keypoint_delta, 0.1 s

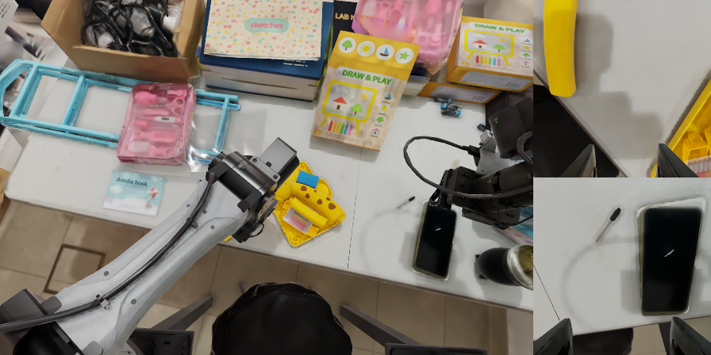R 346 504 96, -1 100 0, 93 1 -37, 61. L -35 578 81, -3 100 -4, 67 5 74, 39. Camera 659, 1 96 28, 100 -1 0

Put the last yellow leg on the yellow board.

R500500500504500498496500502 L436497491513498503493502511
